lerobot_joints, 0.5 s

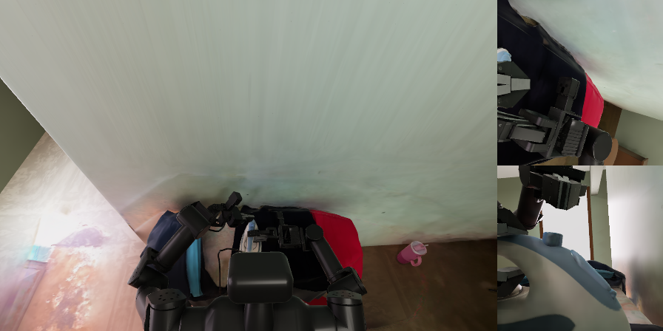R joints -24 -24 28 -72 -109 73 14, 389 10 125, 1 100 -1, -5 -1 -100, 37. L joints -32 33 -33 -117 38 64 -32, 452 9 186, 23 -80 -56, -92 -37 15, 0. Camera -64 31 1183, 64 -1 -77, 0 -100 1
{"right_j1.pos": -23.7, "right_j2.pos": -24.5, "right_j3.pos": 28.0, "right_j4.pos": -72.0, "right_j5.pos": -109.2, "right_j6.pos": 72.8, "right_j7.pos": 13.7, "right_grip.pos": 35, "left_j1.pos": -32.2, "left_j2.pos": 32.9, "left_j3.pos": -32.7, "left_j4.pos": -117.1, "left_j5.pos": 37.9, "left_j6.pos": 63.8, "left_j7.pos": -31.7, "left_grip.pos": 0}

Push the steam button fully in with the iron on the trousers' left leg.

{"right_j1.pos": -25.4, "right_j2.pos": -23.9, "right_j3.pos": 29.3, "right_j4.pos": -68.6, "right_j5.pos": -107.2, "right_j6.pos": 73.2, "right_j7.pos": 18.3, "right_grip.pos": 0, "left_j1.pos": -31.7, "left_j2.pos": 32.6, "left_j3.pos": -33.9, "left_j4.pos": -115.4, "left_j5.pos": 36.9, "left_j6.pos": 62.0, "left_j7.pos": -32.1, "left_grip.pos": 0}
